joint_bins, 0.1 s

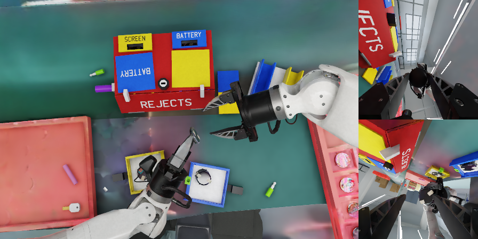R joints 16 -50 -57 -89 -121 47 -36, 360 -40 192, -20 88 -42, -88 -35 -33, 61. L joints 84 -44 -14 -108 -127 -38 -46, 318 2 174, 84 -48 26, -22 13 97, 40. Camera 301 -1 868, 9 5 -99, 0 -100 -5

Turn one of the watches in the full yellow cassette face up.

123 127 131 133 137 131 117 193 128 128 128 128 128 128 128 91
